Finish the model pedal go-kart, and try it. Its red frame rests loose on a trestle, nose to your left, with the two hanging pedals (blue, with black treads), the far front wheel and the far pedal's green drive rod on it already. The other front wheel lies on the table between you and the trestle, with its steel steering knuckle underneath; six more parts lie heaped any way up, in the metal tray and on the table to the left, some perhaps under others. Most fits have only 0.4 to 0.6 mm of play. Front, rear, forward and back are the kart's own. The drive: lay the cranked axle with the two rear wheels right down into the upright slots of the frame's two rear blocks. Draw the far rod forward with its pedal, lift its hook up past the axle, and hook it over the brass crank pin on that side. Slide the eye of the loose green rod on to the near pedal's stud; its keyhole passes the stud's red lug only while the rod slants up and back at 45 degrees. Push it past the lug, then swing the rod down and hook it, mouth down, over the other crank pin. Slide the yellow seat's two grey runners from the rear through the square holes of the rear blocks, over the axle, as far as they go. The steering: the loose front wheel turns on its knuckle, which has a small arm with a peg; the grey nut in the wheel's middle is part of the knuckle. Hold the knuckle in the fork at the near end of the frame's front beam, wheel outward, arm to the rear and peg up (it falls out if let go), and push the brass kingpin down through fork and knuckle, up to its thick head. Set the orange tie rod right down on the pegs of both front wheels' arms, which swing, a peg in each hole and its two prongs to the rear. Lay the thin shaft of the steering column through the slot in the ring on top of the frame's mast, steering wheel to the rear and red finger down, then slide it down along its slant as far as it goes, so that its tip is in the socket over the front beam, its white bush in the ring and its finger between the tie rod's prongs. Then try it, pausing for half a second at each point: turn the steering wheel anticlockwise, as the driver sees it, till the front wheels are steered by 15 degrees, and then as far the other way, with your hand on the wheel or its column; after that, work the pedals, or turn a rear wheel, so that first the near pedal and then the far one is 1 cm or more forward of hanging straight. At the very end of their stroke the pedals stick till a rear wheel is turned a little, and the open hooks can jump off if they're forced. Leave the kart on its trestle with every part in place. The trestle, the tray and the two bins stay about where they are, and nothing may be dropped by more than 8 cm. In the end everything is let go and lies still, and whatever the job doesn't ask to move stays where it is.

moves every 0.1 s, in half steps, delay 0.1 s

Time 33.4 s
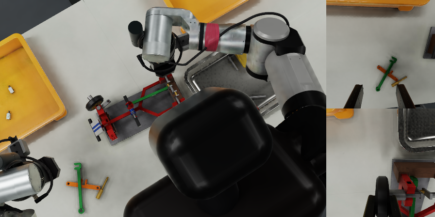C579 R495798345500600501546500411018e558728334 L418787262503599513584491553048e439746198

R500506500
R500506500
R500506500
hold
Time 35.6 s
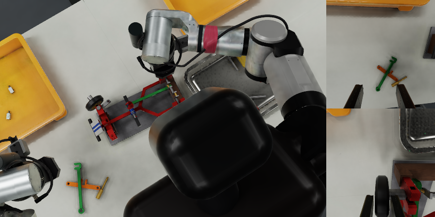C579 R495801345500600500546500411025e557728333 L418787262503599513584491553048e439746198

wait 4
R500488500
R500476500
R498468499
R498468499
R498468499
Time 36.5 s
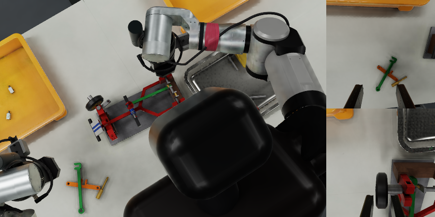C579 R495797345501600500546500411025e558727334 L418787262503599513584491553048e439746198

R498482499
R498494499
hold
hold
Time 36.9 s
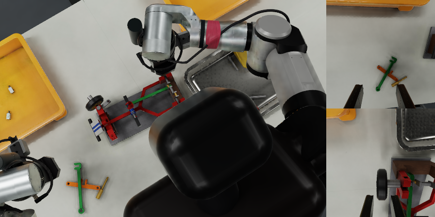C579 R495794345500600501546500411025e557727334 L418787262503599513584491553048e439746198

R484494473498500503500e495504497
R450482415492502512500e485516486
R428468368488502518500e476524478
R444470385489500517500e480522480
R477486447495500508500e492510490
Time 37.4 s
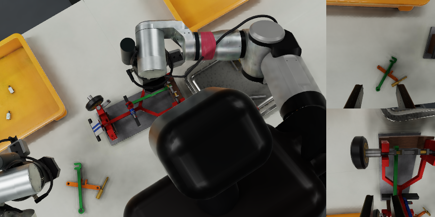C579 R484789325490599494544499410025e555729332 L418787262503599513584491553048e439746198

R498498489
R500502500
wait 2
R519524503502498497500e512502500
R558568506507496490500e536506504
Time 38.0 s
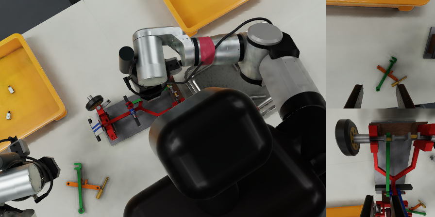C579 R484790324490599494544499410025e556730332 L418787262503599513584491553048e439746198

R574580507508496488500e544508505
R546544503503498492500e525504502
R512510500
hold
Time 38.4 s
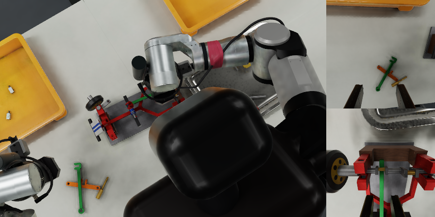C579 R494800325496600497546499411025e560731332 L418787262503599513584491553048e439746198

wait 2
R497512501
R498524499
R501530498501500498500
R501526498
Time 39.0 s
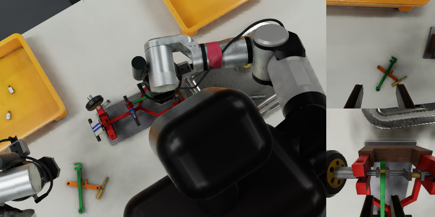C579 R493803325496600497546500411025e560732331 L418787262503599513584491553048e439746198

R499526497
R499528497
R501522498
R501514498501500498494
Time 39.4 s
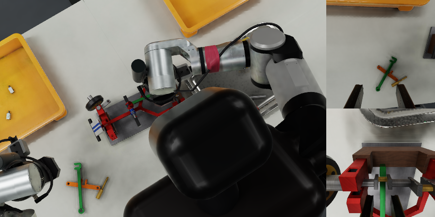C579 R493808325496600497546500411025e559734330 L418787262503599513584491553048e439746198

R500510500500500500494
R499508497500500500478
R501504498500500500481
R501502498500500500493
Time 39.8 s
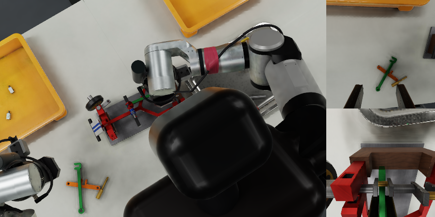C579 R493809325496600498546500411008e559734329 L418787262503599513584491553048e439746198

R502502501500500500493
R500502500500500500493
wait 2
R492500495
R480498490499500502493
R474492488500500500493
R478488490502498494493
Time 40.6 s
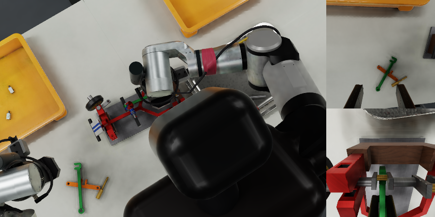C579 R490809323496600497546500411008e555734328 L418787262503599513584491553048e439746198

R487478494508498484493
R494472498514500475493
R494480498510498485493
R494478498511498483493
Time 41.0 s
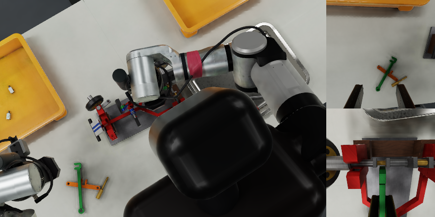C579 R489805322508600503546499411008e547732327 L418787262503599513584491553048e439746198

R501474503515500474493
R491478499510498485493
R501486503506498487493e468472501
R515486507509500482493e469466504
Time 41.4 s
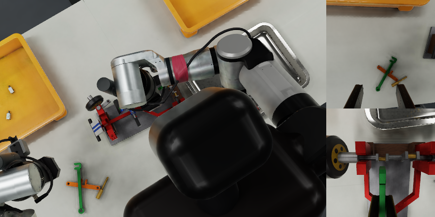C579 R490802323521597510546499411008e539729325 L418787262503599513584491553048e439746198

R509488508508498488493
R502494504
R502496504
R503496502e495480511
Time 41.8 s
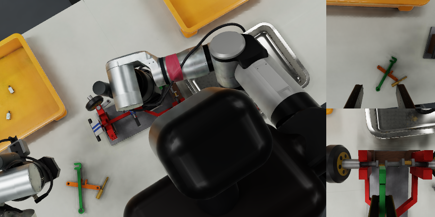C579 R491801324526596513546499411008e536725326 L418787262503599513584491553048e439746198

R505498503e493476510
R504496505502500497493
R502496504
R502496501
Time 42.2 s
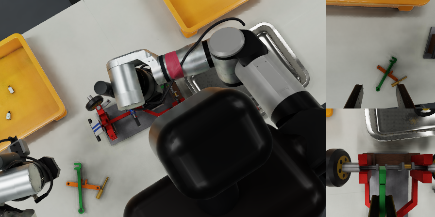C579 R492801324527595513546499411008e536723327 L418787262503599513584491553048e439746198

R503498502
R505498503e496482509
R505498503e495480508
R503496507
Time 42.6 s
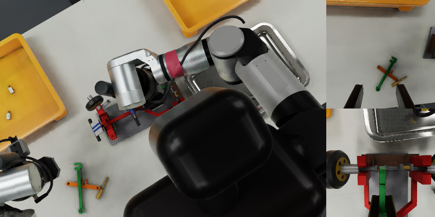C579 R493801325528595513545499411008e536722328 L418787262503599513584491553048e439746198

R501496503
hold
hold
hold
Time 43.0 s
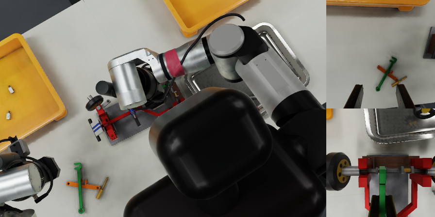C579 R493801325528595513546499411008e537721329 L418787262503599513584491553048e439746198

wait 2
R499502502500498504493
R499508502497498508493
R500512500495500511493
R503508499496500507493
R503508499497500505493
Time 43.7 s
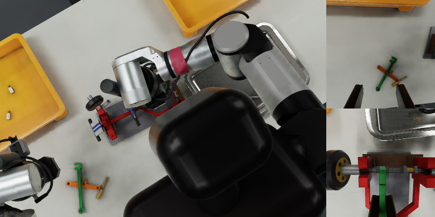C579 R493802325522597511546500411008e539721331 L418787262503599513584491553048e439746198

R500510500496500507493
R500510500496500507493
R502508501496500507493
R503508499497500508493
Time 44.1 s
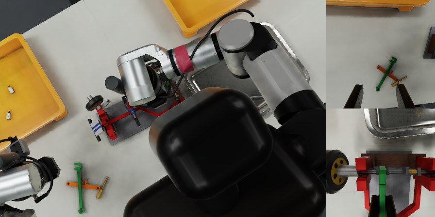C579 R493803325517598509547500412008e542722332 L418787262503599513584491553048e439746198

R503508499498502506493
R501508498497500505493
R500506500497500505493
R502506501497500505493
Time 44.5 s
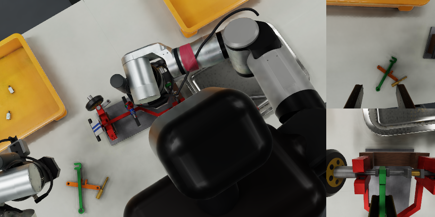C579 R493804325513599507546500411008e545722333 L418787262503599513584491553048e439746198

R500506500
R500506500498500503493
R500508500497500505493
R503508499497500505493
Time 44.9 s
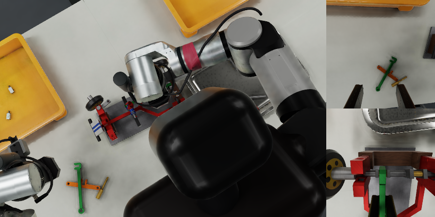C579 R493805325511599505546500411008e546723333 L418787262503599513584491553048e439746198

R503508499497500505493
R500508500497500505493
R502506501498500506493
R503504499
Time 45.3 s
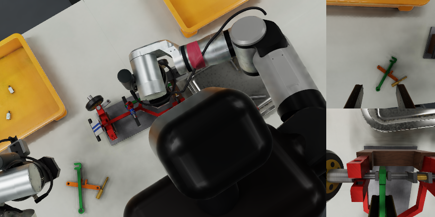C579 R493806325506600503547500412008e549723334 L418787262503599513584491553048e439746198

hold
hold
hold
hold
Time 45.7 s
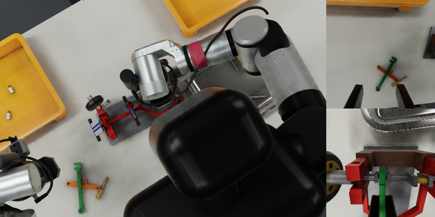C579 R493806325506600503547500412008e550723334 L418787262503599513584491553048e439746198

hold
hold
hold
hold
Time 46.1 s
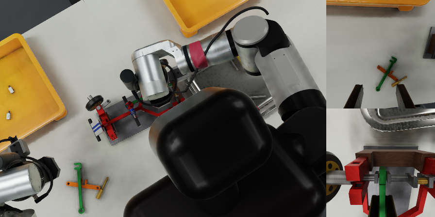C579 R493807325506600503547500411008e550723334 L418787262503599513584491553048e439746198

hold
R500500500498500499514
R500500500498500499509
R500500500500502500506
hold
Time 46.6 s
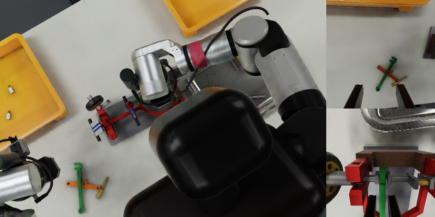C579 R493807325506600503546500411017e550723334 L418787262503599513584491553048e439746198

hold
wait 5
R500488500
R498476499
R496468500
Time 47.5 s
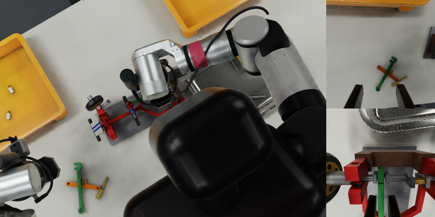C579 R493805325506600503546499411016e550723335 L418787262503599513584491553048e439746198

R494468501
R494468501
R497480501
R497492501
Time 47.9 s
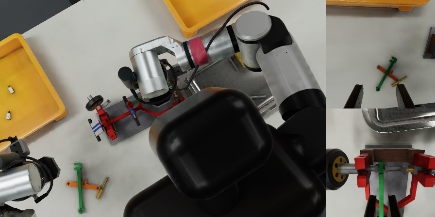C579 R493799325506600503546500411016e550720336 L418787262503599513584491553048e439746198

hold
hold
L500506500499502502500e498496496
L504520498497510508500e491488485
L511542490494520513500e484476470
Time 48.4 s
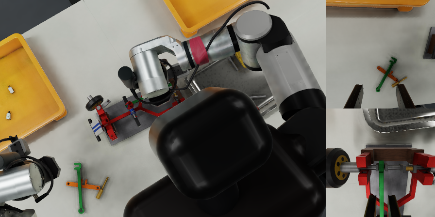C579 R493799325506600503546500411016e550720336 L418788263501599513586493551048e438744196

L526562479490528512500e477464459
L539576461488534511500e473454454
L552584441487538506500e475448450
L563584422486536500500e477446454
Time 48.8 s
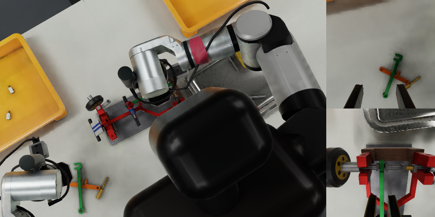C579 R492799325506600503546500411016e550720336 L426803257496600507595502530048e434737189

L562574412486532496500e480450461
L555554419487524494500e484458470
L534532444491516496500e490472482
L514512475497506498500e495488492
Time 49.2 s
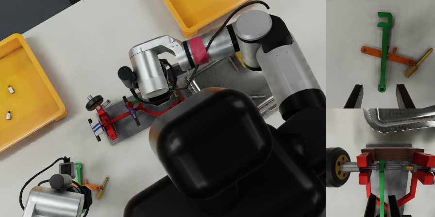C579 R492799325506600503546500411016e550720336 L436814243499600500599501512048e431729183

L503502492
hold
hold
hold
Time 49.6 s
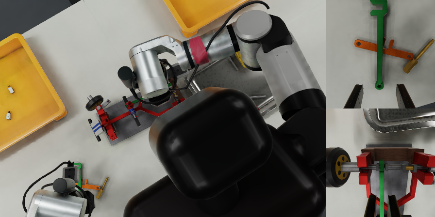C579 R492799325506600503546500411016e550720336 L437814242500600500599500512048e431728182

hold
L500512500500500500480
L502524501500502500480
L504530500499502497488
L503528502
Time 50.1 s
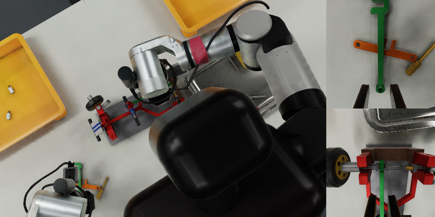C579 R492799325506600503546500411016e550720336 L436818242500600500599500511029e431730183

L502518501
L502516501
L501518503
L503522502
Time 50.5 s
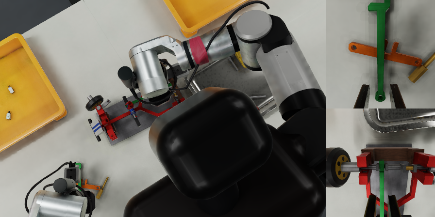C579 R492799325506600503546500411016e550720336 L436822241500600500599500511029e432731183

L503518502
L502514501500500500490
L502512501500500500490
L503508502500500500475
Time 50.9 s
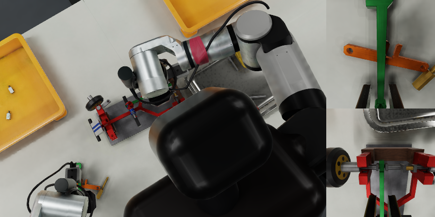C579 R492799325506600503546500411016e550720336 L436825241500600500599500512020e433733184

L503504502500500500480
L502500501500500500491
L502500501500500500492
L502500501500500500492
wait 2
L502488501
L502476501
